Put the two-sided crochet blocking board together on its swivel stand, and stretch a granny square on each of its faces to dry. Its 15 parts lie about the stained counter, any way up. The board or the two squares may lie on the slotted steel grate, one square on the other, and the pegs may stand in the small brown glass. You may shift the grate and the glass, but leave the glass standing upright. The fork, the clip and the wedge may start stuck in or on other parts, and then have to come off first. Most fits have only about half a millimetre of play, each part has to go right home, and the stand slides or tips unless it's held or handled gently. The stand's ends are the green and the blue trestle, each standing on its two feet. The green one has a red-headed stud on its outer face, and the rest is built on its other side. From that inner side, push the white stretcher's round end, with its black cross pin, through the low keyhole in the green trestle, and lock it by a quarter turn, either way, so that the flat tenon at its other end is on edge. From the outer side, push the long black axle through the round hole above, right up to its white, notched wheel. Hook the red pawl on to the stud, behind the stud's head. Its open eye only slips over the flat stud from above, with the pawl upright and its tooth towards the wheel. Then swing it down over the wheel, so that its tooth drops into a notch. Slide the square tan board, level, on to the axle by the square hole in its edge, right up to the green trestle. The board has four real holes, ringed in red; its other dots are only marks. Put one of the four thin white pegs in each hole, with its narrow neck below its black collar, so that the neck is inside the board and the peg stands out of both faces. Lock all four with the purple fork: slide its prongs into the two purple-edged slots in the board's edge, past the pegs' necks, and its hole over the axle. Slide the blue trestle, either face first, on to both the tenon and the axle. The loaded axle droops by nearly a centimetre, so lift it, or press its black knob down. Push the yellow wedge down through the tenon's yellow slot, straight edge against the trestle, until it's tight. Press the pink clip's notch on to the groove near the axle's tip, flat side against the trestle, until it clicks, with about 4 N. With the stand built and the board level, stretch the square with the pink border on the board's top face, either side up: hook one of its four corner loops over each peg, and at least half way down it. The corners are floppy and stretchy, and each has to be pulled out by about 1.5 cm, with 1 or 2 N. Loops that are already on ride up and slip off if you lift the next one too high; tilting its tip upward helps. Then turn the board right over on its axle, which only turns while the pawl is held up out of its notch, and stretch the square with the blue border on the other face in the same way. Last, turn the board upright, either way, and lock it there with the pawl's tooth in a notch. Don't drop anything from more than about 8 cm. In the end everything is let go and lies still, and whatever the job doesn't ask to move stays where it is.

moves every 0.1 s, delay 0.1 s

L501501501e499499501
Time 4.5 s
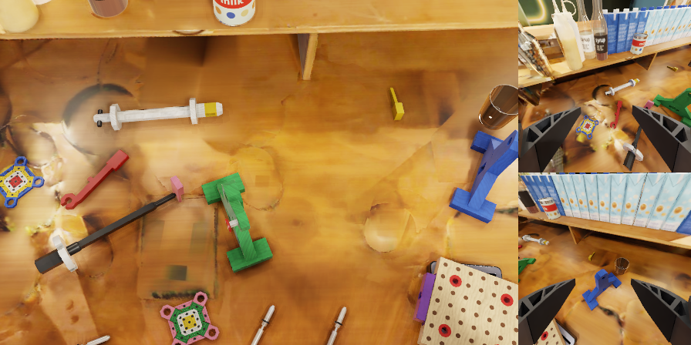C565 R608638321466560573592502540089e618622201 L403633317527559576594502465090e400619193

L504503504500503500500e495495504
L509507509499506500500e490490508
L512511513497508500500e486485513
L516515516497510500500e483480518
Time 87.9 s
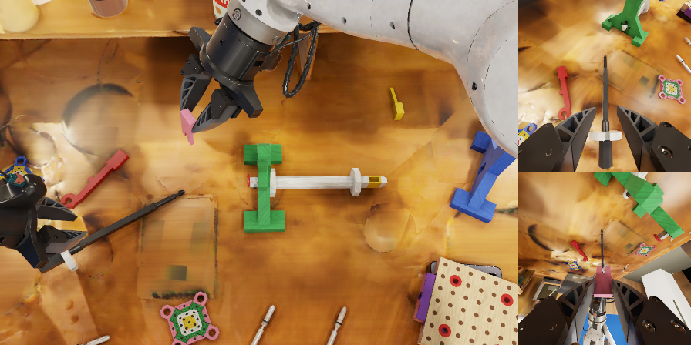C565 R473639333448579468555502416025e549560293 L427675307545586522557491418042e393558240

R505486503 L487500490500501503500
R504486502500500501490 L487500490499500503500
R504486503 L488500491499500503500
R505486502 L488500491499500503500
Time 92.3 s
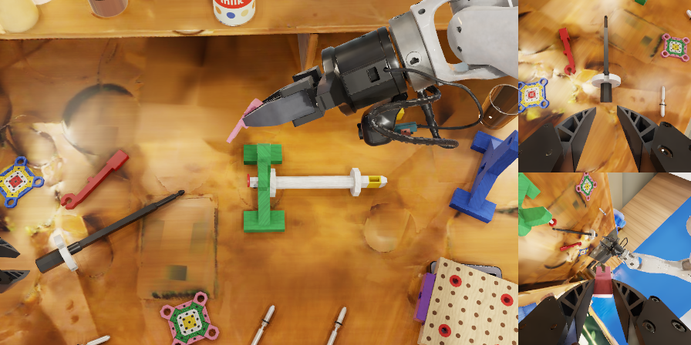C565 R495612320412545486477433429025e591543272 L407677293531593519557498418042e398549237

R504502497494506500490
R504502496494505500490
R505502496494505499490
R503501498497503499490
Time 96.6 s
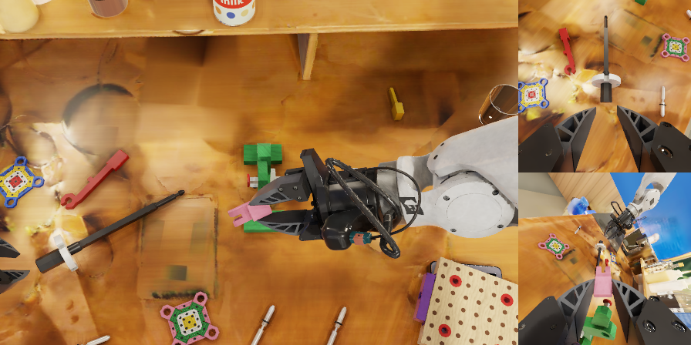C565 R497649305411545505465424555025e589551281 L407677293531593519557498418042e398549237

R497513495491505500490
R497513495491505500490
R498512495492504500490
R498512495492504501490
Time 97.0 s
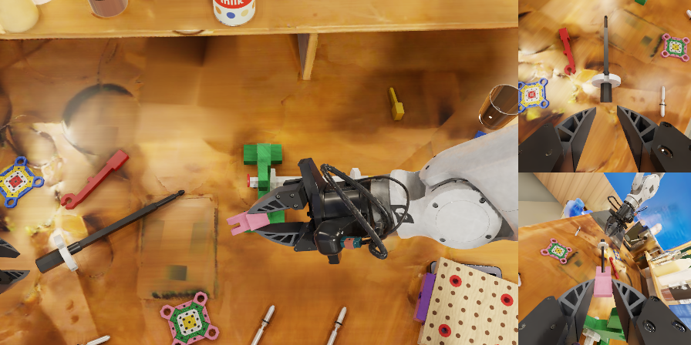C565 R497655304411546506469432566025e588554284 L407677293531593519557498418042e398549237

R498513495491504501490
R497513495491505500490
R497512496492505500490
R497512495492504500490
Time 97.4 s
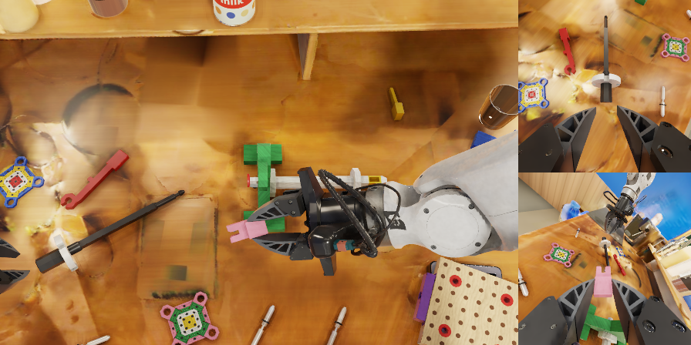C565 R496660302412546507474440576025e587558287 L407677293531593519557498418042e398549237

R498513495491504500490
R498513496491505500490
R498512496492504501490
R497512495492504501490
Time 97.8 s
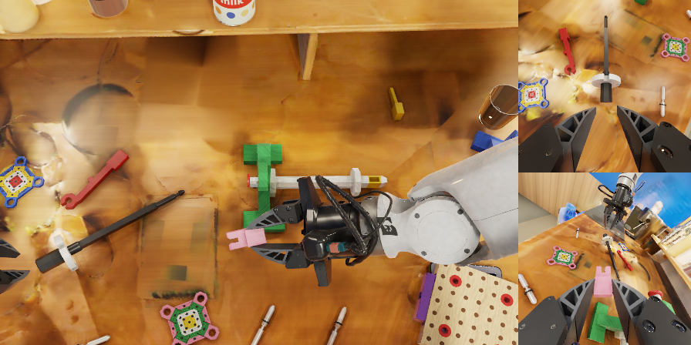C565 R496666300412547507480451585025e586562289 L407677293531593519557498418042e398549237

R497513496491505500490
R497513495491505500490
R498512496492504500490e503513504
R498512496492504501490e503514504
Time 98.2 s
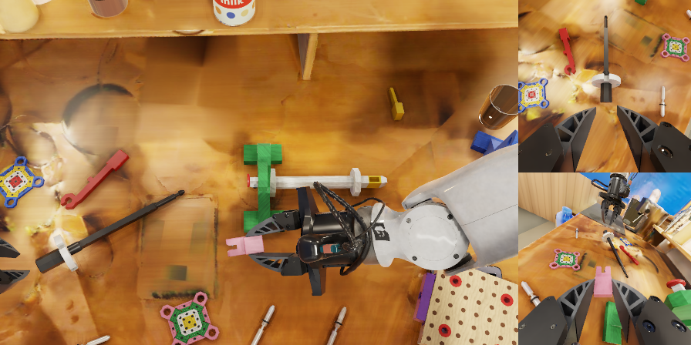C565 R495672299413548507486462591025e585567292 L407677293531593519557498418042e398549237

R498512498491506501490
R497512496491505500490
R497511496492504500490
R498506498496502501490
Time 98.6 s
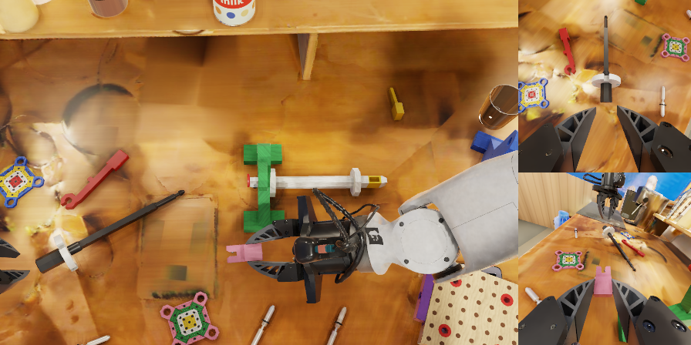C565 R495677297413549507493473596025e585572293 L407677293531593519557498418042e398549237

R498506498496502501490
R498507498495503500490
R498508497494504500490
R497507497494503501490
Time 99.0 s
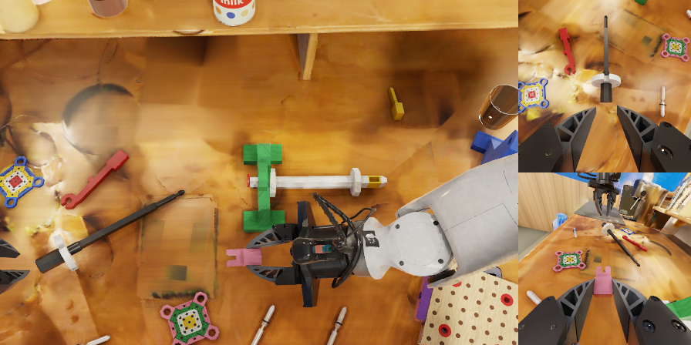C565 R495680296414550507497480598025e584575294 L407677293531593519557498418042e398549237

R498507497495502501490
R498506499496502500490
R498504499497502500490
R498503499497502500490
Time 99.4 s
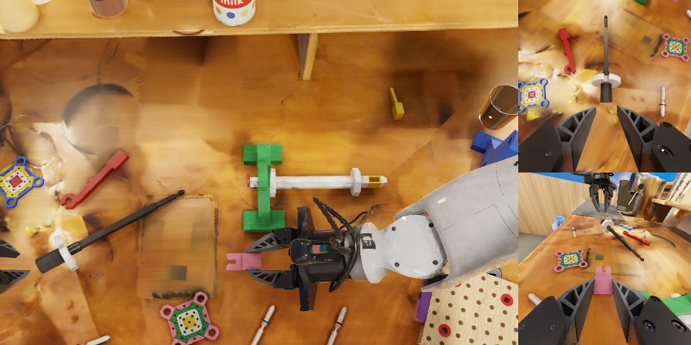C565 R495683295414550507500487599025e584578295 L407677293531593519557498418042e398549237

R498504499497502500490
R498504499497502501490
R498504499497502501490
R498503499497502500490
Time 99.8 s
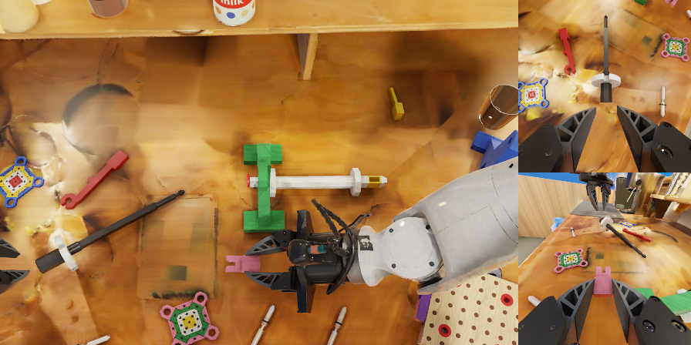C565 R494685295414550507503491600025e584580295 L407677293531593519557498418042e398549237

R498503499497502500490
R498503499497501501490
R498503499497501501490
R498503500498502500490
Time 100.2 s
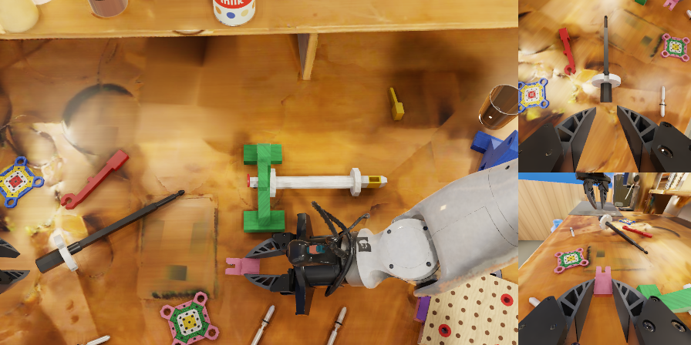C565 R494687294414551507505496600025e584582296 L407677293531593519557498418042e398549237

R498503499497502500490
R498504499497502500490
R498503499
hold
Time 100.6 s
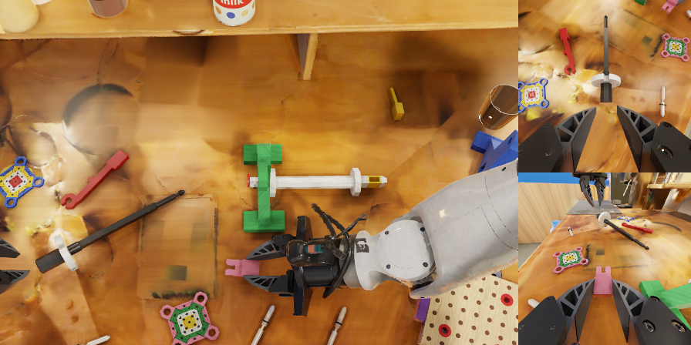C565 R494689294414551507508499600025e584583296 L407677293531593519557498418042e398549237

hold
R499499501
R499499501
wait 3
R499501500
R499503500
R499505500
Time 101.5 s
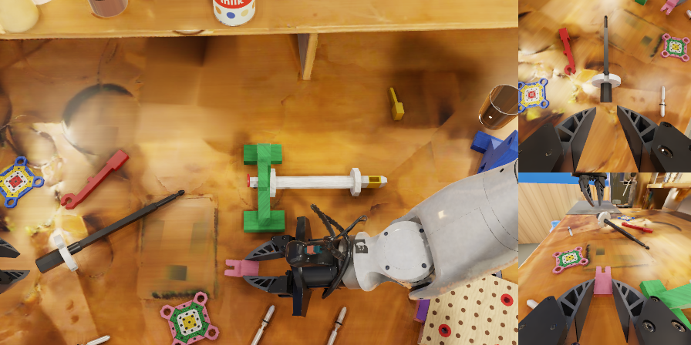C565 R494689294414551507508500600025e583584296 L407677293531593519557498418042e398549237

R500505500499500499490
R500505500
R499505501
R499505500
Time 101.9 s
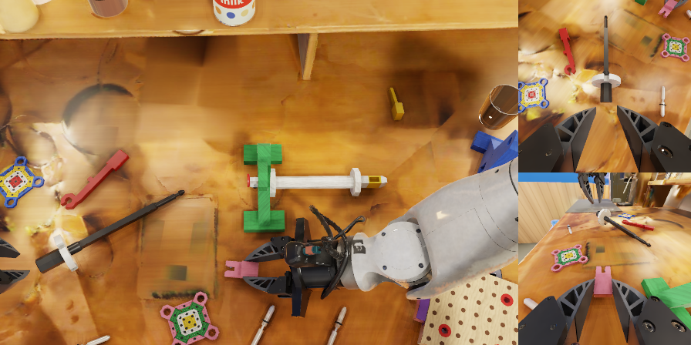C565 R494691294415552507508500600025e583585296 L407677293531593519557498418042e398549237

R500505500
R500503500
R500503500
R500504500500500499490
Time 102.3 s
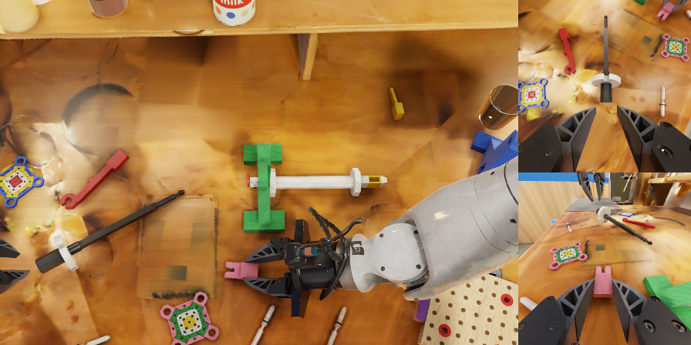C565 R494693294415552507508500600025e582587297 L407677293531593519557498418042e398549237

R500505500
R500503501
hold
hold
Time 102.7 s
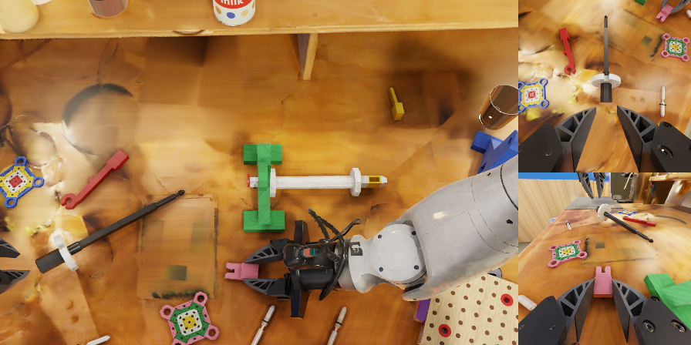C565 R494694294415553507508500600025e582588297 L407677293531593519557498418042e398549237

hold
hold
R500500500500501500521
R500500500500500500521
R500500499500500500518
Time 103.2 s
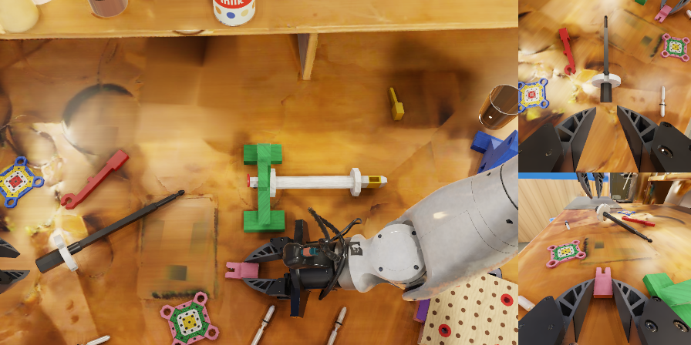C565 R494694294415553507508500600035e582588297 L407677293531593519557498418042e398549237

hold
hold
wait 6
R504498499
R508495499
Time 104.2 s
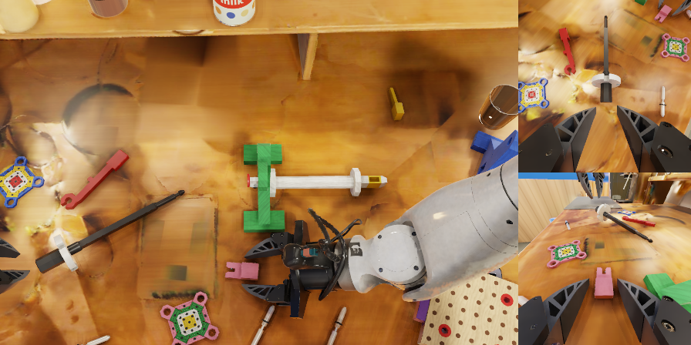C565 R494694294415552507508500600045e582587297 L407677293531593519557498418042e398549237

R510494500
R509495500
R509495500 L500501500
R508496501
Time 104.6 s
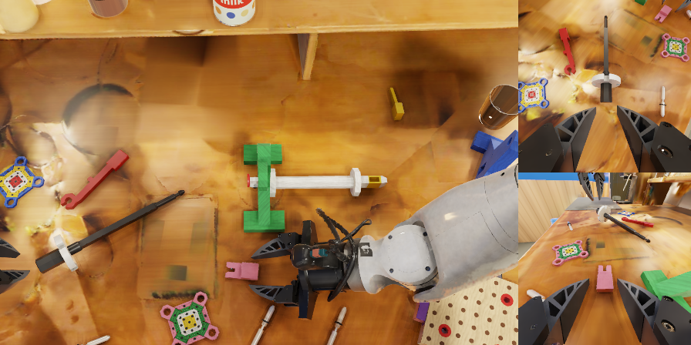C565 R497692293415552507508500600045e584585296 L407677293531593519557498418042e398549237

R507496501
R505497500
R504497500
R505497500
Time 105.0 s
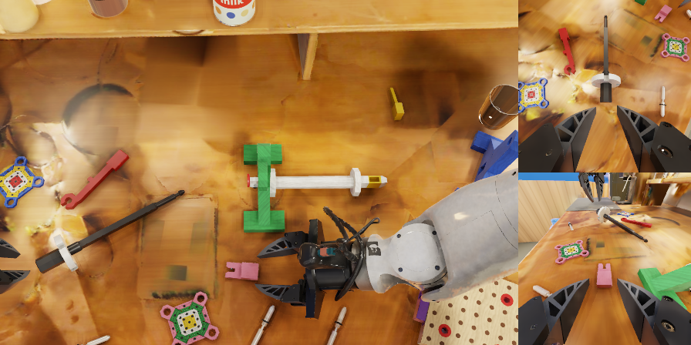C565 R499691293415553507509500600045e586583295 L407677293531593519557498418042e398549237

R505497500
R505497500
R505497500
R505497501
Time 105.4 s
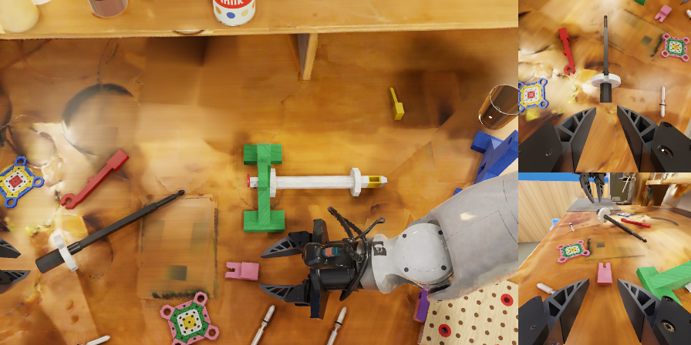C565 R501690293415553507509500600045e587582294 L407677293531593519557498418042e398549237

R505498501
R505497500
R505497500
R505497500
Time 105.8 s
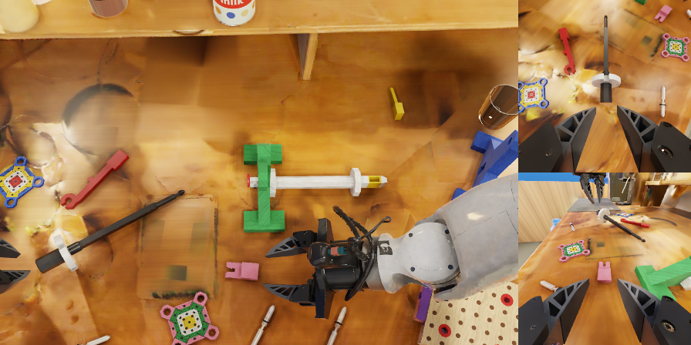C565 R502689293415553507509500600045e588581294 L407677293531593519557498418042e398549237

R505497500
R505497500
R503498501
hold
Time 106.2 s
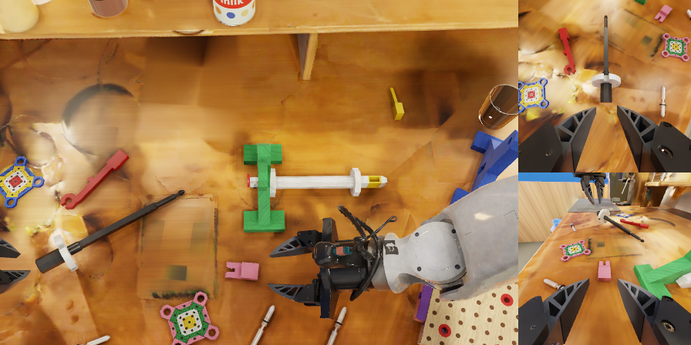C565 R504688293415553507509500600045e589580293 L407677293531593519557498418042e398550237

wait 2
L506508504500501500500
L510515507
L512515506501501499500
L509513504
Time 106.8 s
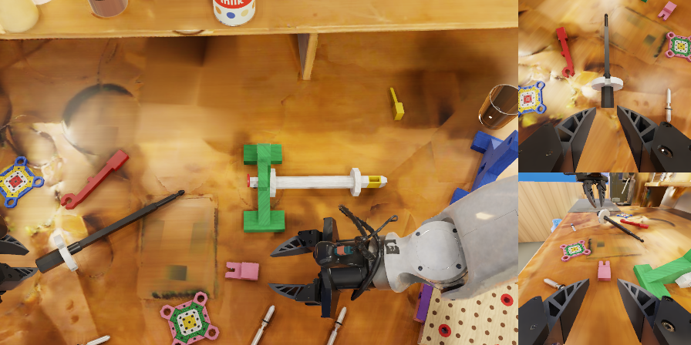C565 R504688293415552507508500600045e590580293 L409681295530593520556499417042e396552238

L507512503
L506511502
L504508501
L503506501
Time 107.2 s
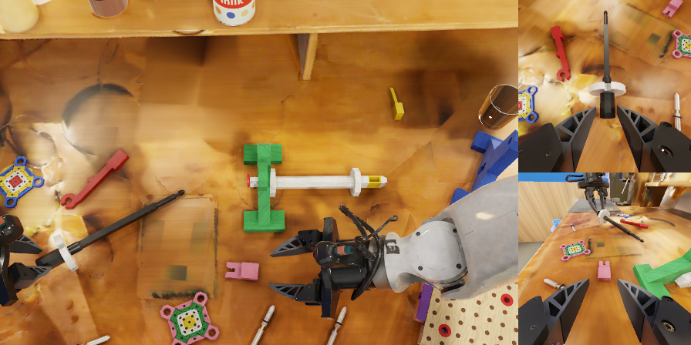C565 R504688293415553507508500600045e590580293 L411685296531593520556499417042e394556240

L502505501
L502505501
L502505501
L502505501
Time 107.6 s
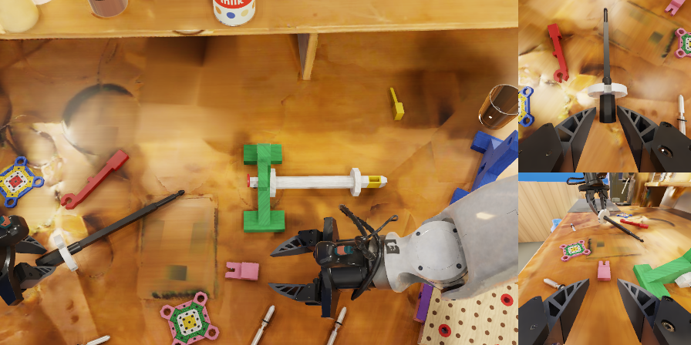C565 R504688293415553507508500600045e590580293 L412687297531593520556499417042e393559240

L502505500
L502504500
L501502500
hold
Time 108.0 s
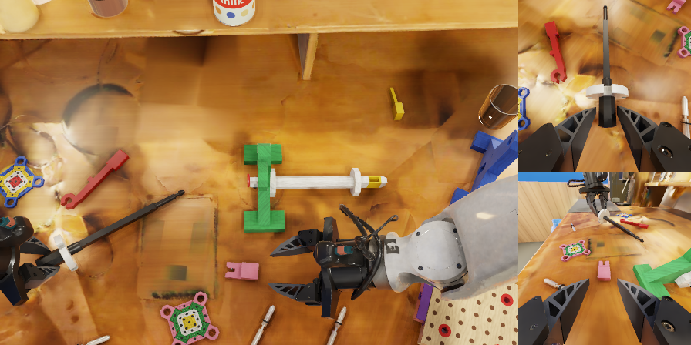C565 R504688293415553507508500600045e590580293 L413689297531593520556499417042e392560241

hold
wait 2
L500500500500501500460
L500500500500501500460
L501500500500500500472
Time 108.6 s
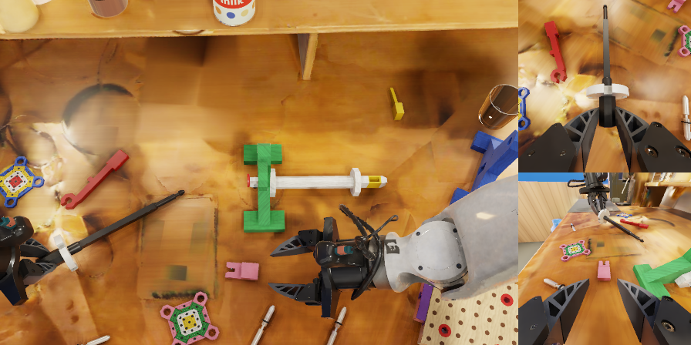C565 R504688293415553507508500600045e590580293 L413689297531593520555499417026e392560241

L501500500500500500477
L501500500500500500477
L501500499500500500477
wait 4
L501485499
L501470500
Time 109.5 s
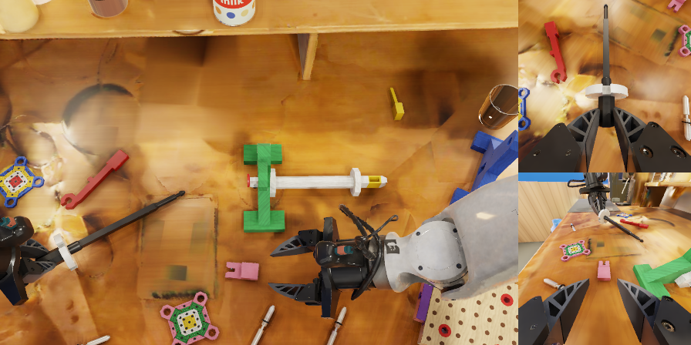C565 R504688293415553507508500600045e590580293 L413688297531593519555499417024e393559241

L499475504
L499490504
hold
hold
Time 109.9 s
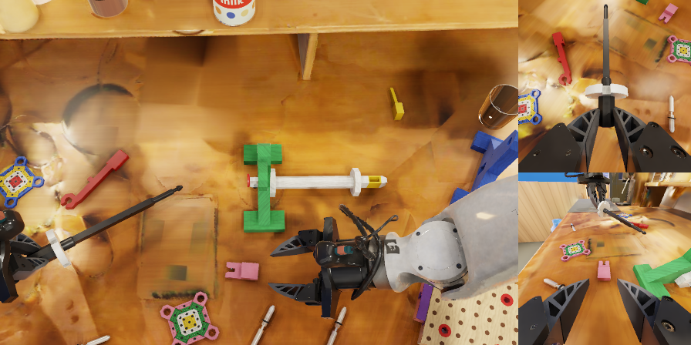C565 R504688293415553507508500600045e590580293 L413682297531593519555499417024e396554240

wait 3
L499497505500501500490e501499503
L497491517501505500490e504498512
L495484533502510500490e509497524
L499480544502516499490e513498534
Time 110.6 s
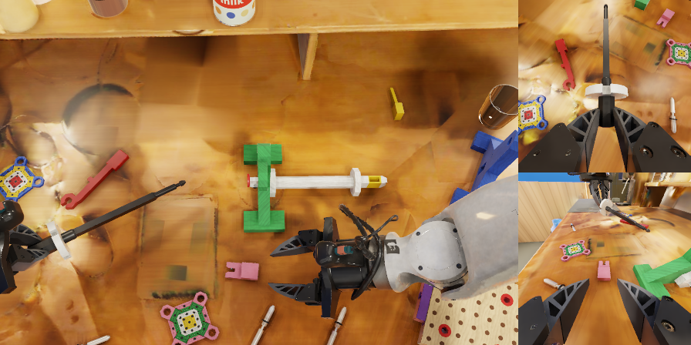C565 R504688293415553507508500600045e590580293 L413679301533593519551499414024e397553243

L510479551501520498490e516502542
L522480551501523497490e518507545
L534484547501524496490e519511544
L538489538500522495490e517514540
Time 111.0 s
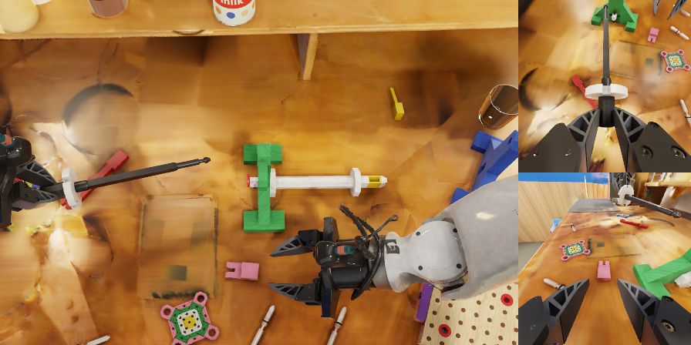C565 R504688293415553507508500600045e590580293 L420669321542590510523500403024e403554258

L535494527500518495490e514515531
L522499515500510497490e509510519
L509501506500504499490e504505508
L501501501
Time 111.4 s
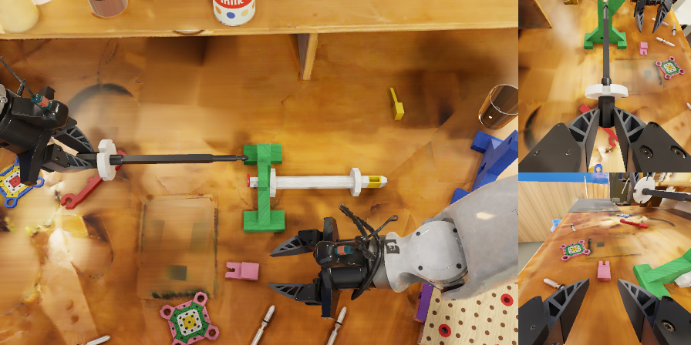C565 R504688293415553507508500600045e590580293 L432666331548587501502500400024e408558268

hold
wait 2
L501500501
L503500501500499500490
L505500501
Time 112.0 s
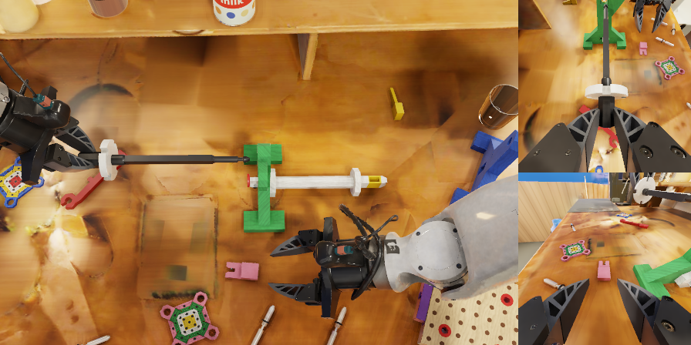C565 R504688293415553507508500600045e590580293 L433666331548588501502500400024e408559269

L506500500
L506499501501499500490
L506499501
L505499500
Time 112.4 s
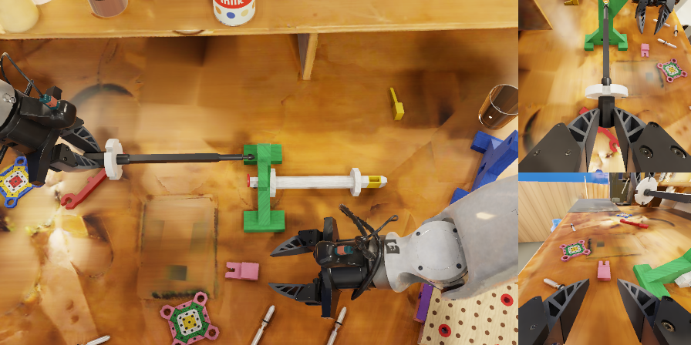C565 R504688293415553507509500600045e590580293 L434666331548587502503500400024e408558269

L504500500
L505500500
L506500500
L507499501
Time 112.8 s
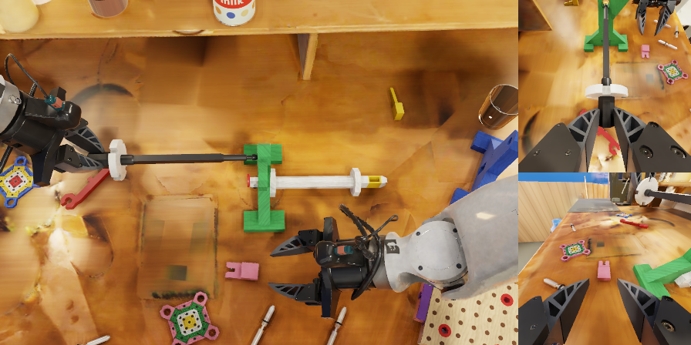C565 R504688293415553507509500600045e590580293 L436666331548588502503500400024e409558269

L506499501
L506499501
L506499501
L506499501
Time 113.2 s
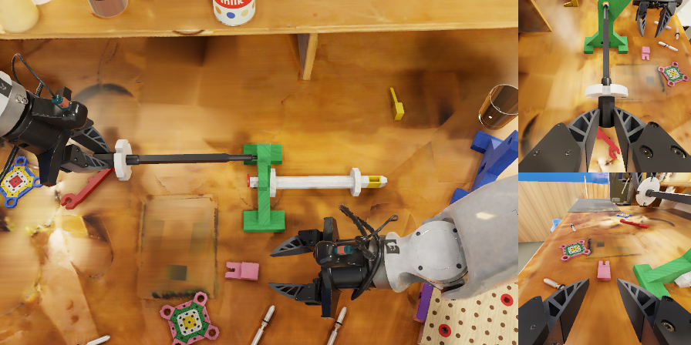C565 R504688293415553507509500600045e590580293 L438666331548588502503500400024e409557269

L505499501
L506500500
L506500501
L506499500
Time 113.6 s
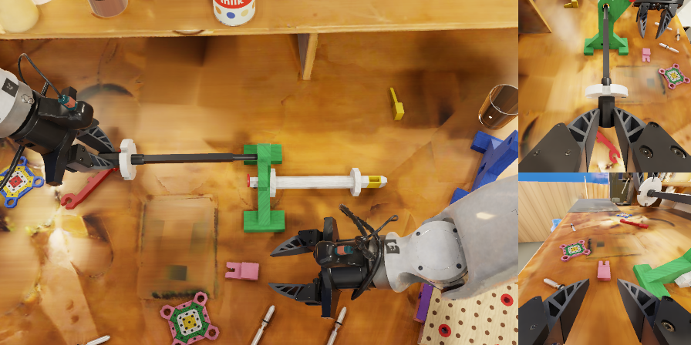C565 R504688293415553507509500600045e590580293 L440666331548588502503500400024e410557269

L505499501
L506499500
L506500501
L506500500
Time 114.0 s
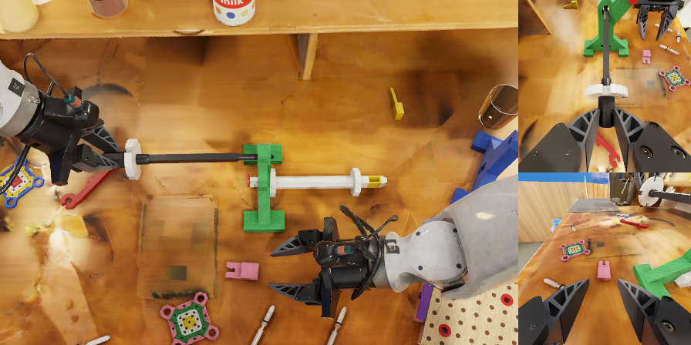C565 R504688293415553507509500600045e590580293 L442666331548588502503500400024e410556270

L506500501
L504500500
hold
hold
